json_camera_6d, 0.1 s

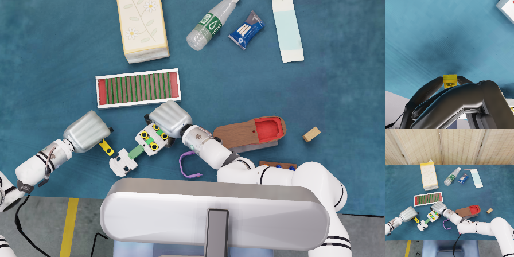R -96 17 1088, -50 56 66, -65 -75 15, 73, tips -28 90 128, -40 148 140, -43 79 92, -54 79 74, -68 84 61. L -270 30 1090, 22 44 87, 76 -64 13, 18, tips 28 98 114, 53 116 134, 49 78 87, 63 78 74, 72 83 55. Camera 1117, 0 -19 -98
{"right": {"position": [-0.096, 0.017, 1.088], "rotation": [-0.579, 0.357, -0.733, -0.646, -0.749, 0.146], "gripper": 0.073, "thumb": [-0.028, 0.090, 0.128], "index": [-0.040, 0.148, 0.140], "middle": [-0.043, 0.079, 0.092], "ring": [-0.054, 0.079, 0.074], "little": [-0.068, 0.084, 0.061]}, "left": {"position": [-0.270, 0.030, 1.090], "rotation": [-0.610, -0.638, 0.470, 0.762, -0.635, 0.126], "gripper": 0.018, "thumb": [0.028, 0.098, 0.114], "index": [0.053, 0.116, 0.134], "middle": [0.049, 0.078, 0.087], "ring": [0.063, 0.078, 0.074], "little": [0.072, 0.083, 0.055]}}

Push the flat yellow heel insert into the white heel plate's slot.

{"right": {"position": [-0.096, 0.017, 1.088], "rotation": [-0.579, 0.357, -0.733, -0.646, -0.749, 0.146], "gripper": 0.052, "thumb": [-0.028, 0.089, 0.128], "index": [-0.040, 0.148, 0.140], "middle": [-0.043, 0.079, 0.092], "ring": [-0.054, 0.079, 0.074], "little": [-0.068, 0.084, 0.061]}, "left": {"position": [-0.263, 0.028, 1.085], "rotation": [-0.596, -0.653, 0.467, 0.771, -0.628, 0.106], "gripper": 0.000, "thumb": [0.029, 0.097, 0.115], "index": [0.053, 0.116, 0.134], "middle": [0.049, 0.078, 0.087], "ring": [0.063, 0.078, 0.074], "little": [0.072, 0.083, 0.055]}}
